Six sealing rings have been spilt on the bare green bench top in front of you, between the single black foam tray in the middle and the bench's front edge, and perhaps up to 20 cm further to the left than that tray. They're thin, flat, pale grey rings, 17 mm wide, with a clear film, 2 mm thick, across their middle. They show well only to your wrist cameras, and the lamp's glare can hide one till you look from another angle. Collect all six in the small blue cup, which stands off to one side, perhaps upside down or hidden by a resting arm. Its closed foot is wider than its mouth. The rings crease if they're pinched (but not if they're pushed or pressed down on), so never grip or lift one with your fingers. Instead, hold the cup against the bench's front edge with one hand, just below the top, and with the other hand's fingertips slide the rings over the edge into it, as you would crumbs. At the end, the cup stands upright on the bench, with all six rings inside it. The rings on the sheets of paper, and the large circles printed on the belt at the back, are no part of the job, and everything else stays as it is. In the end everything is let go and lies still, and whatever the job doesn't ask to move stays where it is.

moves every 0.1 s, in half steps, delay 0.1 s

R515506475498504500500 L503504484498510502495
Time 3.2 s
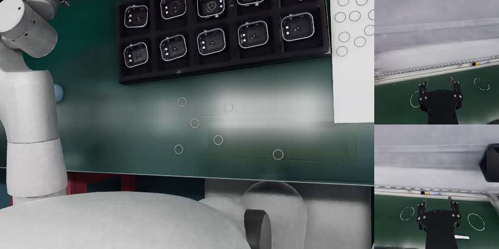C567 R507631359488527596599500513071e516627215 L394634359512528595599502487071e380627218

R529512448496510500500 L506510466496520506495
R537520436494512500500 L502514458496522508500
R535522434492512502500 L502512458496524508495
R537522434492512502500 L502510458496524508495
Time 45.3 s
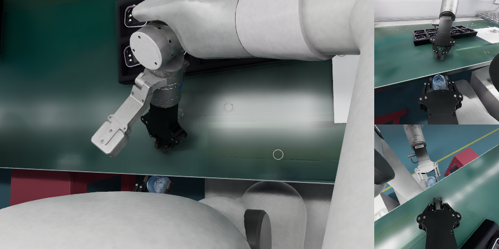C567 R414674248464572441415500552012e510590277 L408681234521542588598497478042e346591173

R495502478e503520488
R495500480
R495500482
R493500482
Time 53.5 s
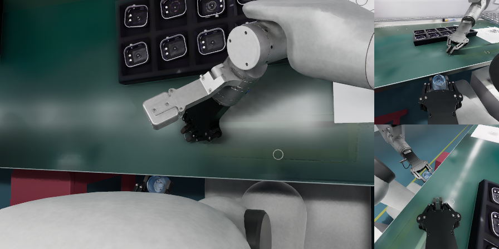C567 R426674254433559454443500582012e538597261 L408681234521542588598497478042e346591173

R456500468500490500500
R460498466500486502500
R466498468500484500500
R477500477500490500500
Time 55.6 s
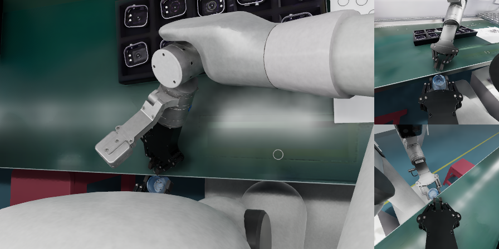C567 R410674238452559435420500560012e515602268 L408681234521542588598497478042e346591173

R486500467
R486500469
R493486480
R498474490
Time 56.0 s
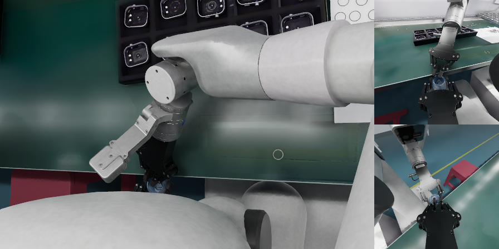C567 R408674232452559435420501560012e514602268 L408681234521542588598497478042e346591173

R509476528500498502500
R523484559
R528490575502498500500e512486509
R518494549e506492504
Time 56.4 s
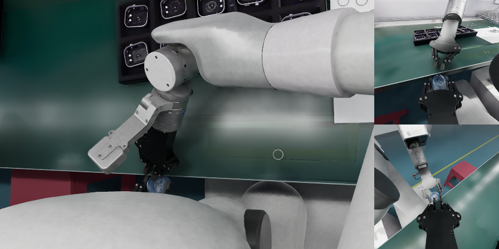C567 R411670238453559434419500558012e515600269 L408681234521542588598497478042e346591173

R514498549500498502500
R523500559
R526500573502498500500
R516498549
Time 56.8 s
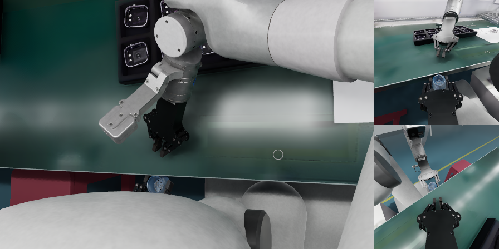C567 R416670249455558433417500556012e516598270 L408681234521542588598497478042e346591173

R514498549
R521498557500496500500e485476519
R526502571e477472523
R517502551
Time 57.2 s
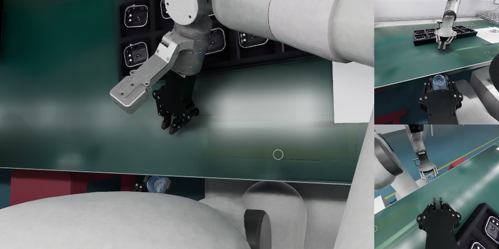C567 R420670259456558432416501555012e514596273 L408681234521542588598497478042e346591173

R514512543502498500500
R516520545
R510518532
R498510508e480488509
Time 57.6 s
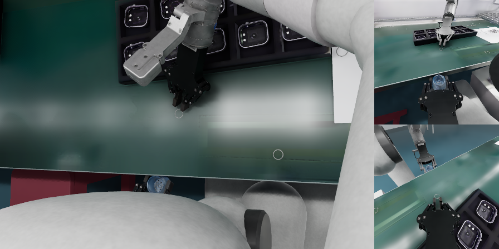C567 R424673269457559432416500554012e510594274 L408681234521542588598497478042e346591173

R491502484e487482513
R491502480
R489500473
R491500470
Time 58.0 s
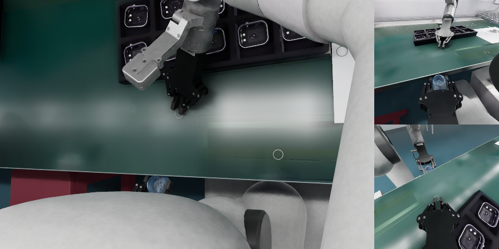C567 R422674266456559432416500554012e509592276 L408681234521542588598497478042e346591173

R488500467
R486500463
R484500457e498494504
R484500453e496496502
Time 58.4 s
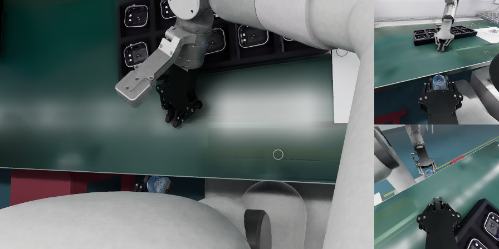C567 R419674260456559432416500554012e510592276 L408681234521542588598497478042e346591173

R484500453
R482500451
R484500451
R486500457
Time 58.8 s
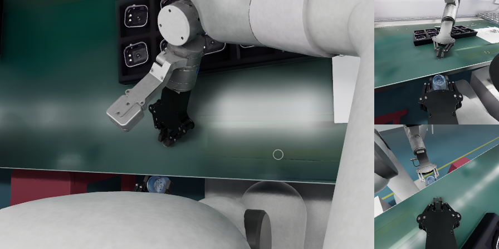C567 R416674251456559432416500554012e510592276 L408681234521542588598497478042e346591173

R488500465
R493500478
R493500480
R491500480e500518490
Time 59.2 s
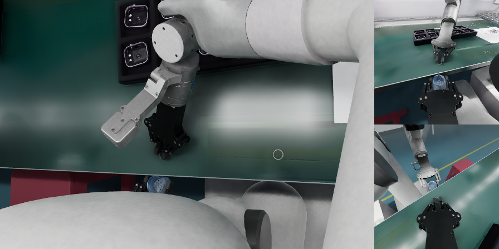C567 R414674245457559432416500554012e510593275 L408681234521542588598497478042e346591173

R493500480e501518488
R495500480
R495500484
R493500484
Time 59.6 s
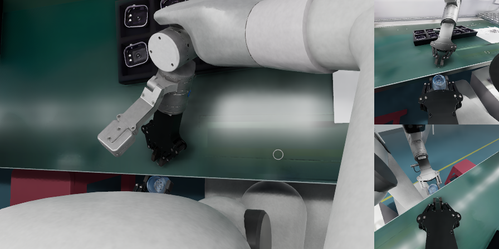C567 R412674242457559432416500554012e510595274 L408681234521542588598497478042e346591173

R495500484
R497500488
R500500494
hold
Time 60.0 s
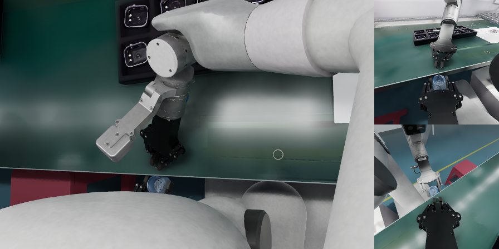C567 R412674240457559432416500554012e510595274 L408681234521542588598497478042e346591173

hold
hold
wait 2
R493500488
R489500477
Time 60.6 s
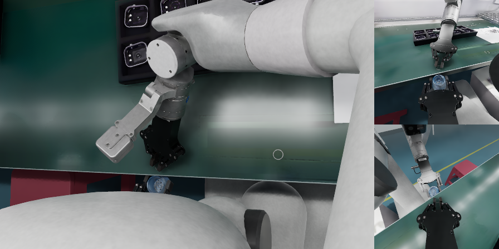C567 R411674240457559432416500554012e509595274 L408681234521542588598497478042e346591173

R489500471
R489500471
R489500471
R489500471e497520486
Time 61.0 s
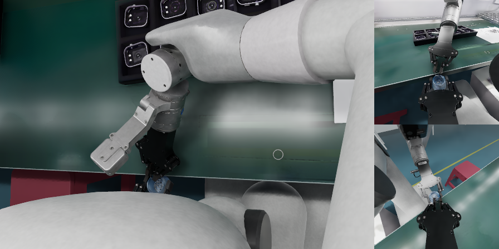C567 R409674235456559432416500554012e509597273 L408681234521542588598497478042e346591173

R493486482e503514490
R500474492
R528476509500510502500
R557482517500520502500
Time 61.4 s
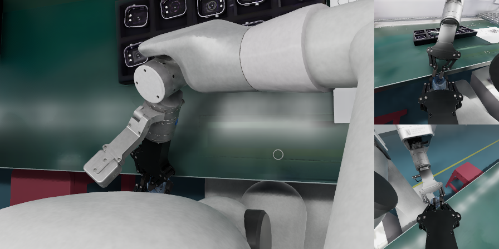C567 R408671231456559432416500555012e511598271 L408681234521542588598497478042e346591173

R569490523500524498500
R569496521500524498500
R573500520500524500500
R573502518500524500500e594488457
